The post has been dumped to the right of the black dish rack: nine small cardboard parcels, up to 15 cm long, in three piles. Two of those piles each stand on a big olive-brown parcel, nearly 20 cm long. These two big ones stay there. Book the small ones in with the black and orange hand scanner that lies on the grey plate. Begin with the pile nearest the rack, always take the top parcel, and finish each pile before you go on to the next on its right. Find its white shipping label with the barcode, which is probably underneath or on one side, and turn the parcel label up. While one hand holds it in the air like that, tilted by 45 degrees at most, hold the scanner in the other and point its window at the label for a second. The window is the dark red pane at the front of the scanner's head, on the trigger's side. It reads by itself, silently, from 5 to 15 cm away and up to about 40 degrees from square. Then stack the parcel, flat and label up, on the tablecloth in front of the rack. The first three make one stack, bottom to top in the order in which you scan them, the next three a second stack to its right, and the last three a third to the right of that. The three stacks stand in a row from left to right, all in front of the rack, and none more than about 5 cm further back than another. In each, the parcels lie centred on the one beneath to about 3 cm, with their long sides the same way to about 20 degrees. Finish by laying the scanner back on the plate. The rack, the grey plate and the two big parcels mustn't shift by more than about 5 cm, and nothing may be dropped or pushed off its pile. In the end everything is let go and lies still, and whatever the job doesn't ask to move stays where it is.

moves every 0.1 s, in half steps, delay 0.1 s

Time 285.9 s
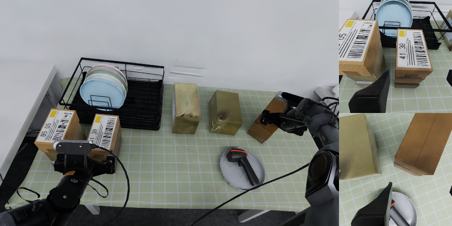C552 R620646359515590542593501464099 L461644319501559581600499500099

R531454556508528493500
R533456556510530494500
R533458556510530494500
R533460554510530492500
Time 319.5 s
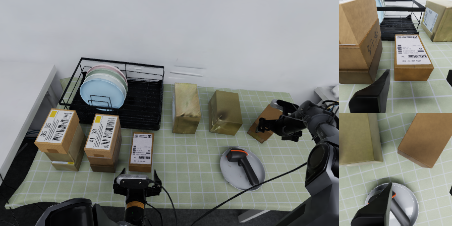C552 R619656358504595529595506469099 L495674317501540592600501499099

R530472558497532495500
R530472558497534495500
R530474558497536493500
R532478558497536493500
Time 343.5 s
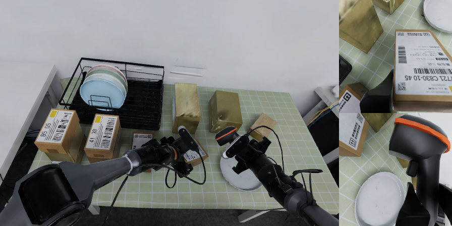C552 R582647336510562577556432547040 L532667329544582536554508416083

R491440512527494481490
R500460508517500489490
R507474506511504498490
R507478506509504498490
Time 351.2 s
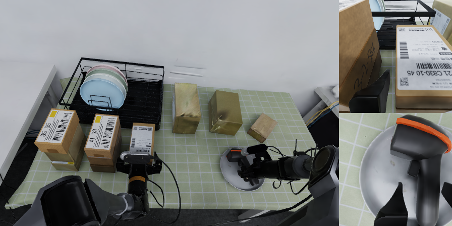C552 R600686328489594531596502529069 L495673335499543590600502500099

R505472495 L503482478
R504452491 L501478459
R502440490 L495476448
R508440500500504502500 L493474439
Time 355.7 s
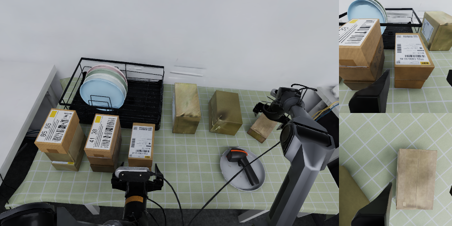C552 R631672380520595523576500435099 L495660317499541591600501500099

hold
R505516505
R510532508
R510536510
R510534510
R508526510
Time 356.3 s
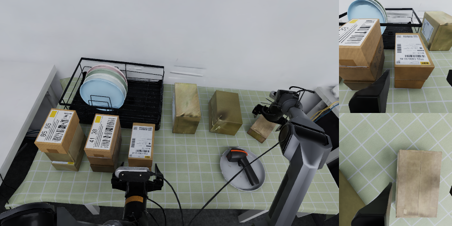C552 R632678381520595523576500435099 L495660317499541591600501500099

R507522508
R508528510
R510536512504502501500
R510540512506504501500
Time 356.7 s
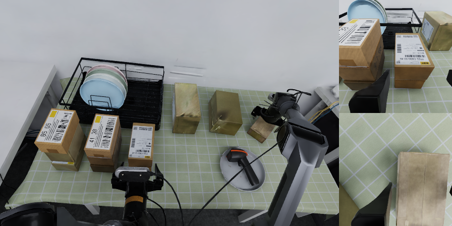C552 R633682382520595523576500435099 L495660317499541591600501500099

R510540512506506501500
R506526510504504501500
R501512504
R500502502502500500460
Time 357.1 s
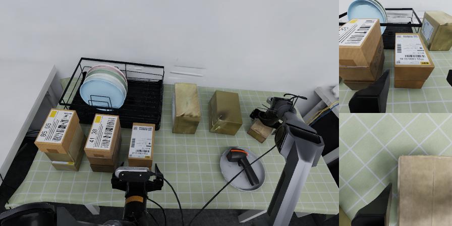C552 R635688384520595525574502433092 L495660317499541591600501500099

R500496502502500500460
R500498502500500500460
R498498500500500500460
R498498500500500500460
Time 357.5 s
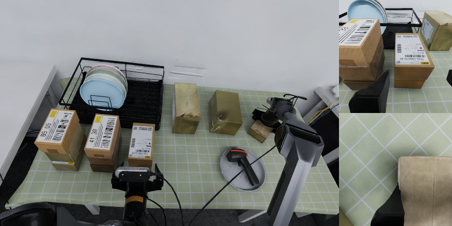C552 R635688384520595525574503433073 L495660317499541591600501500099

R498498500500500500460
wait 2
R500484500 L512494503492502488500
R500468500 L522488503487502477500
R495450495501500504490 L534484505481502465500
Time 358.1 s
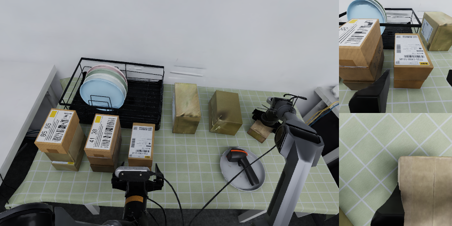C552 R635687384520595525574502433073 L496659317502543590600498499099

R492434492503502507490 L541482507477502458500
R480434481505504515490 L545480508476502454500
R468442470507506524490 L548478507474504451500
R460454458508506530490 L550478507474504451500
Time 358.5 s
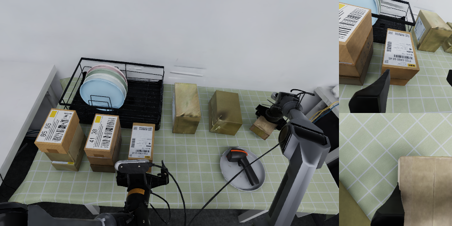C552 R633677382516595527572508431073 L502655317514552584597476500099

R455460455507506534490 L550478507474504451500
R450462456509506535490 L551476509474502453500
R448462458511506535490 L551474509474502453500
R444464457511508533490 L553472510474504453500
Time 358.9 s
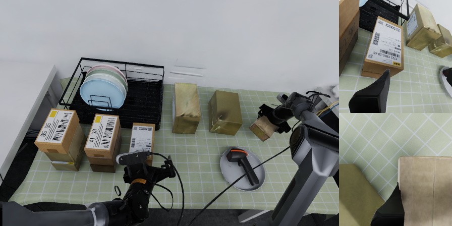C552 R626671374500595531566523429073 L509652319528559576588453504099

R445466461511508533490 L551472509472504453500
R444466465513508532490 L551472509472504453500
R444466467513508532490 L553470510471504455500
R441466469515510532490 L553470510471504455500
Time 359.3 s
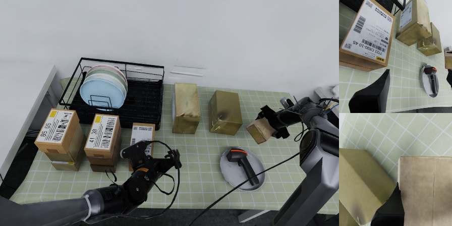C552 R617666367485592536557538427073 L516649320543561567574434513099

R441468470515510532490 L553466512471506455500
R439468472515512532490 L551466511469506454500
R438468474515512532490 L551466509471506457500
R438470476515512532490 L553468510470508461500
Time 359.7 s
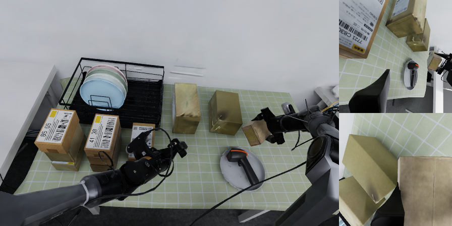C552 R608662361472586543544551426073 L523643322558558557556421524099

R440470476516512530490 L553472510467508462500
R440470476516512530490 L551474509467508462500
R440470476516512530490 L551472509466508460500
R440470476516512530490 L553470512464508459500
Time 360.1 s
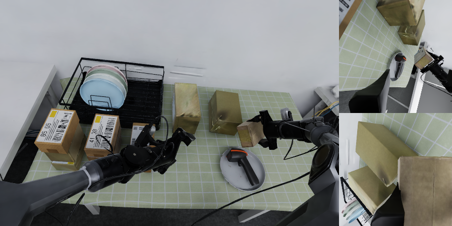C552 R598658356462577551529562427073 L530639324570554547540416537099

R438470476515512532490 L553468512464508461500
R440470476515512532490 L557468513463508463500
R438468476515512532490 L559468511463508463500
R434468473515512532490 L560480515472510471500
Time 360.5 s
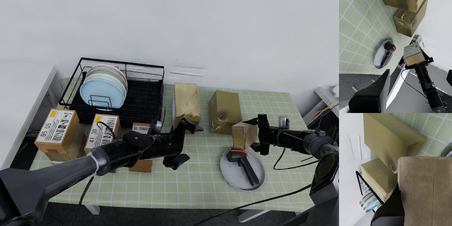C552 R589655351456568559513570430073 L539634327581546536523418553099

R434466473515510532490 L560492517476508478500
R453474483511506523490 L542498513485506486500
R454474488511504523490 L533504509491504494500
R456476488512504521490 L529506507497504497500
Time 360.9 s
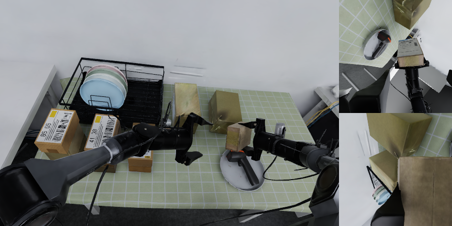C552 R582652347453559565500574433073 L546633330585542531517422561099

R452476485511504523490 L529508508
R461478489511502517490 L524506503
R467478493509500514490 L516504500
R471480493509500514490 L508502500
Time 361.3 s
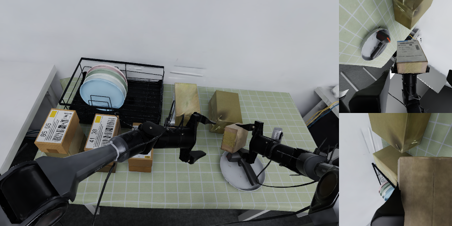C552 R578650345451553569492576435073 L549635331586542530516423561099

R471480493509500514490 L506500501
R471482493509500514490 L506500501
R470480495510500512490 L506500501
R470480495508500512490 L504500499
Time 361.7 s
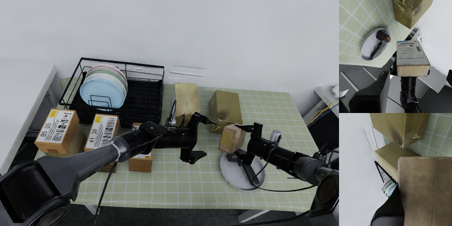C552 R575649343450549571487577437073 L549635332586542530517423561099

R472482496508500512490
R480484498506498510490
R484486500507498508490
R487486501507496506490
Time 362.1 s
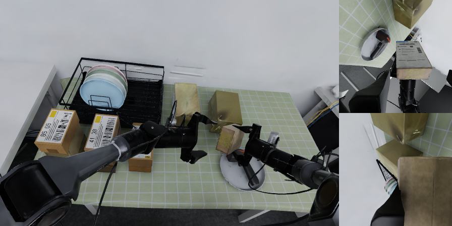C552 R573648343449548572484577438073 L549635332586542529517422561099

R487486501507496506490
R487486501505496505490
R487488501505498505490
R489490502505498505490
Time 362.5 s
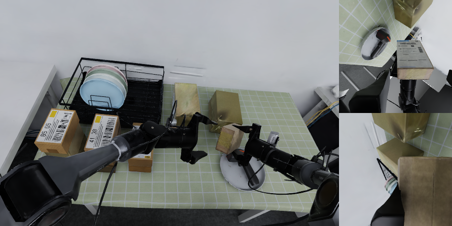C552 R572647343448546572483577439073 L550635331586542529517423561099

R494494501
R496496501
hold
hold
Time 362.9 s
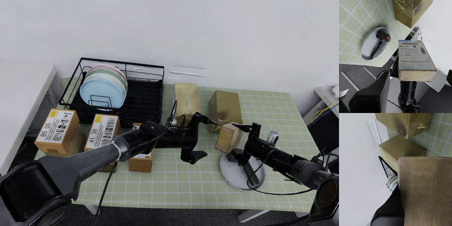C552 R571647343447544573483578440073 L550635331586542529517423561099

hold
L515496499
L531492499
L538492496
L535496498
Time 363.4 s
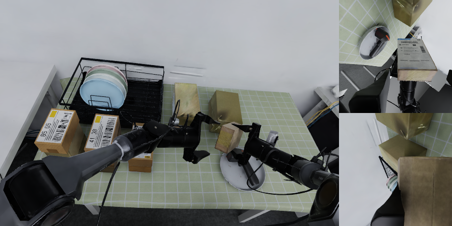C552 R571646343447544573483578440073 L553634331587541528517423561099

L528502502
L521506507
L522510513
L526510514
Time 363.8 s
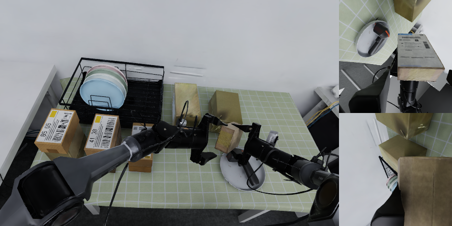C552 R571647343447544573483578440073 L558635331587542527518423561099

L531512515502498498500
L532514513501500496500
L530512513
L525508510
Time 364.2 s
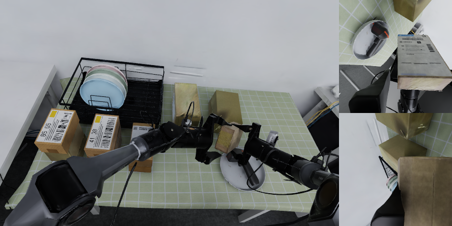C552 R571647343447544573483578440073 L563637333587541527518423561099

L521504507
L517502506
L517504506500498498500
L517504506
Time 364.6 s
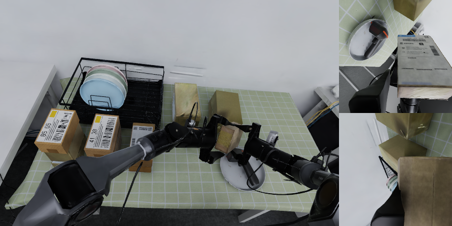C552 R571647343447544573483578440073 L566638334588540526517423561099

L517504506501498496500
L511502505
L505500503502498498460
L503496503502498498460
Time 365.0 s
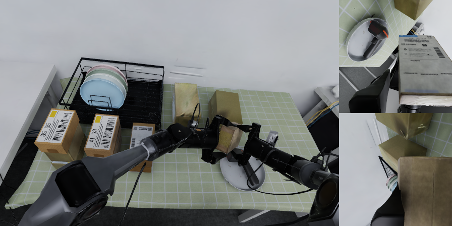C552 R571647343447544572483578440073 L568640334588539526516423562085

L502496502502498498460
L502498500500500500460
L502500500500500500460
L502498498500500500460
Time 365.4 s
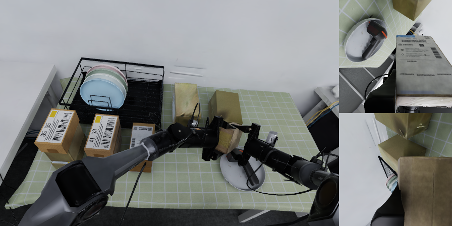C552 R571647343447544572483578440073 L568639335588539527516423561077

hold
hold
hold
hold
R502498500500500500527
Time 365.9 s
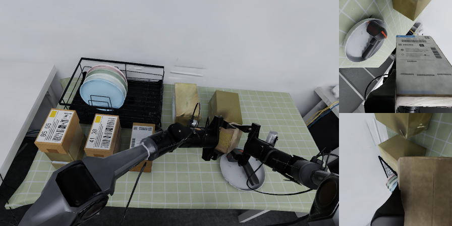C552 R571647343447544572483578440073 L568639335588539527516423561077

R502500500500500500527
R500500500500500500522
hold
L497496505
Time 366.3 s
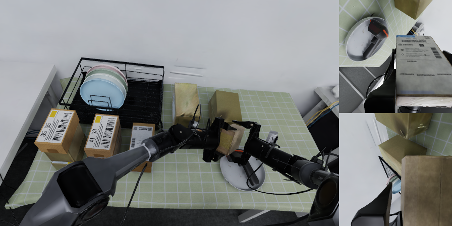C552 R571647343447544573482578440099 L569640334588539526516423562077

L497496505
L497496505
L497496505
L497496503
R509492486 L497496503
R518486473
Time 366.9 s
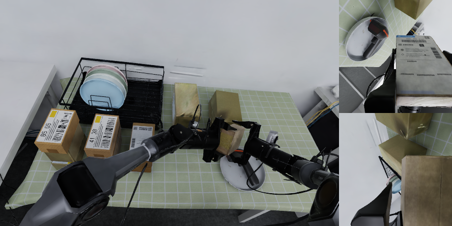C552 R572646343447544573482578440099 L569640334588539526516423562077

R528478459
R530474447
R533480444497496493500
R537486443499492487500
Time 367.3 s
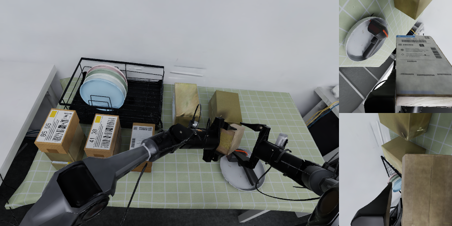C552 R577642336448543573483579441099 L568640334588539526516423562077

R540500449499484475500
R543508456502478466500
R539514464503474460500
R534518469503472458500
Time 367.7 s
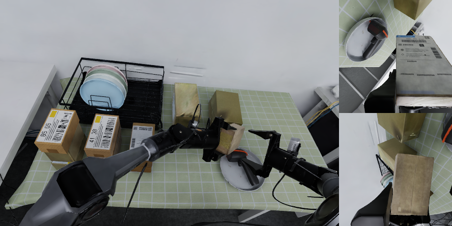C552 R584642329448552568505581441099 L568640334588539526516423561077

R528520476503470458500 L494506499509506506490
R527520479503470458500 L486512497520512513490
R527522481503468460471 L479520495528518521490
R526524483501468459471 L475526494532522523490
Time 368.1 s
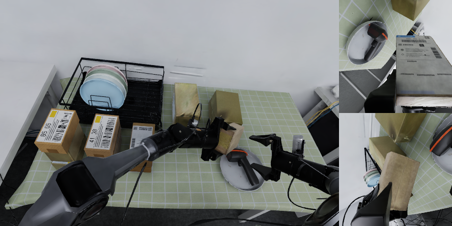C552 R587644326448560561529579446087 L567640334587541526522419554077

R528526486501470459483 L473530492533524526490
R527528490501470459500 L471532492533526528490
R526530492501468459500 L471530492533526528490
R525528491501468459500 L471530492533526528490
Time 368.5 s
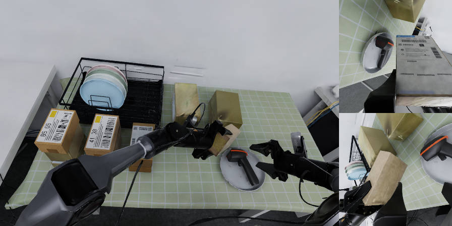C552 R590648324452571552556570457070 L562645333584550521543415530077

R526528492501466459500 L471532493533526526490
R526528492503466460500 L471532493533524526490
R526528492503466460500 L470532495533524526490
R528526494503468460500 L471530493533524528490
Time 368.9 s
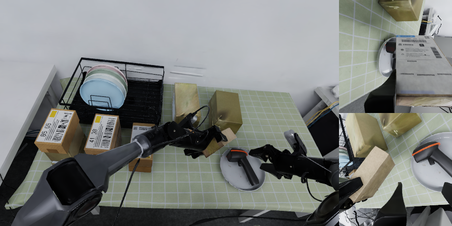C552 R592651322456578545574560469070 L558649333580556520556417510077

R528526494501468459500 L471530493533526528490
R530526494501466459500 L470530495533526528490
R530524496503466460500 L470532495533526528490
R530524496503466460500 L470532495531526527490
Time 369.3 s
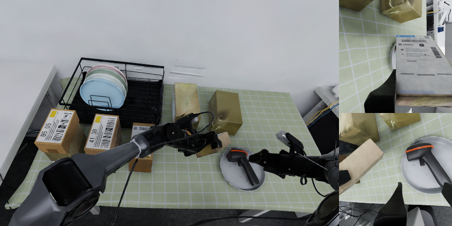C552 R595654321464585538589544486070 L553652332574564520567427486077

R531524497503466460500 L470530497531526527490
R531524497503466460500 L470530497531526525490
R530526496503466460500 L468530497533526526490
R528528496503466460500 L469530499533526526490
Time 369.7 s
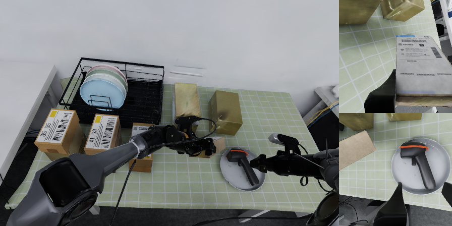C552 R598657320474591534596526505070 L549657331568571520572441463077

R527532498503464460500 L471528502533526526490
R527536500503464460500 L472526504533526526490
R521546507503472468500 L472526504533526526490
R516558512501482478500 L472524504534524524490
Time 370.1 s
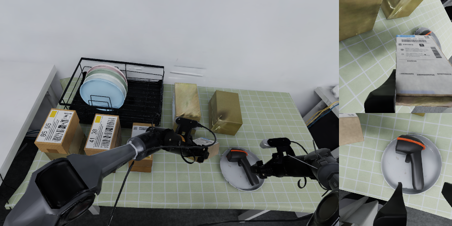C552 R601663320485594531597507525070 L544661332561576522571460443077

R512544511501492486500 L481518504523516515490
R508524508502498492500 L483518502523518515490
R507508506 L482518500527520518490
R505506505 L477522501532526523490
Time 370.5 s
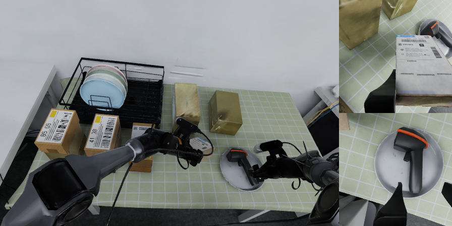C552 R601667321488595530595502530070 L539664332555579527566478428077

R505506503 L477522501532526523490
R505504503 L485516501523518515490
R503502503 L490514500518516512490
L492512498516514510490
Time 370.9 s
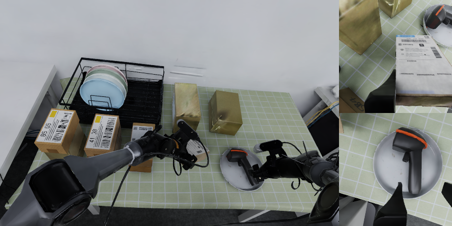C552 R602668322489595531596501530070 L536667333550581530559493420077

L492512500518516512490
L494510499514512509490
L494510499514512509490
L492512498514514509490
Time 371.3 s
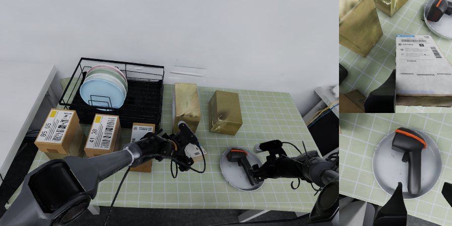C552 R602668322490595531596501530070 L534668333548582532553503415076

L493510496514512509490
L497508497511508505490
L502504498506504501490
L505502497
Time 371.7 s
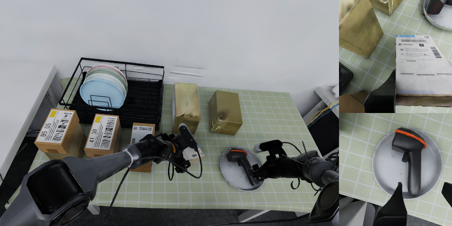C552 R602668322490595531596501529070 L532669333546582534547510412076

L505502497
L505500497
L505500497
L505502497
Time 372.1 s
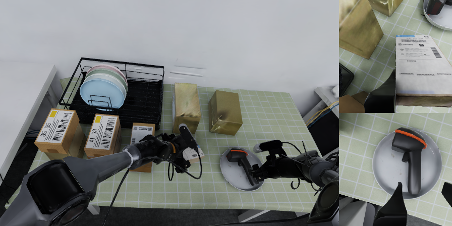C552 R602668322490595531596501529070 L532669333546582535546511412076

hold
hold
hold
hold
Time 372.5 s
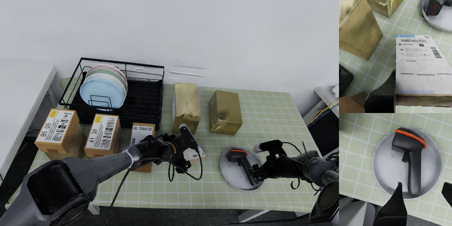C552 R602668322490595531596501529070 L533669333547581535547511412076

R499520506
R497542514
R496558520
R495562523
R495560523
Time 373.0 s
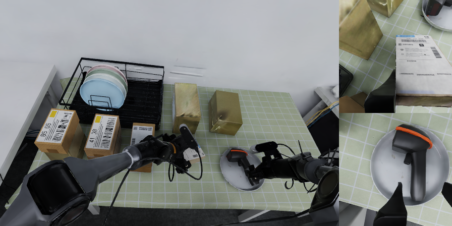C552 R601676324489595530596502528070 L533669333547581535547511412076

R497556524
R498546518
R499536514
R500520508
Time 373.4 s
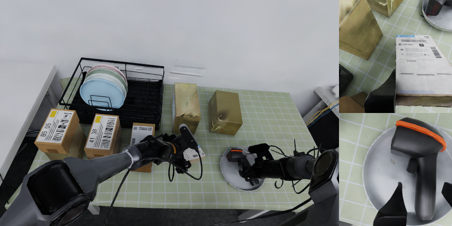C552 R600685327489595530596502528070 L533669333547581535547511412076

R501510504
R500504502500498500460
R498500500500498500460
R500500500500496500460
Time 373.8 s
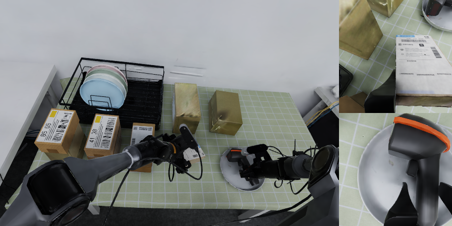C552 R600686327490595531596501528040 L533669333547581535547510412076

R500500500500498500461
R500500502500498500461
R498500502500496500461
hold
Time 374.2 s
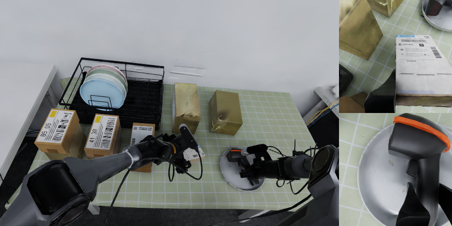C552 R600686328490595531596501528040 L533669333547581535547510412076

hold
R500490500
R500480500
R498464500
R498450502
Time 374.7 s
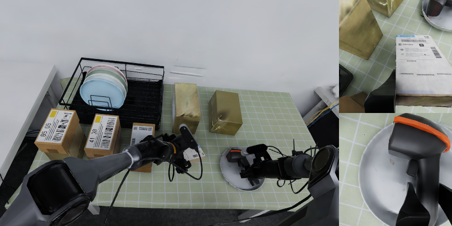C552 R600685327489595529595502530040 L533669333547581535547510412076

R493438511510498494490
R490432516516494485490
R483432521523490479490
R479436520528488474490
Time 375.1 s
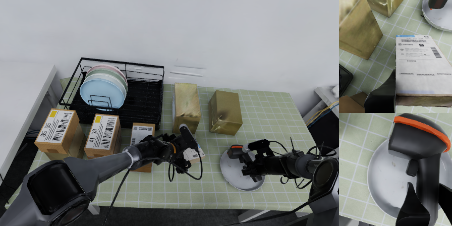C552 R598675328492594534594495534040 L533669333547581535547510412076

R479440520531486470490
R483438523536484467490
R484436525536486467490
R484436525538486467490
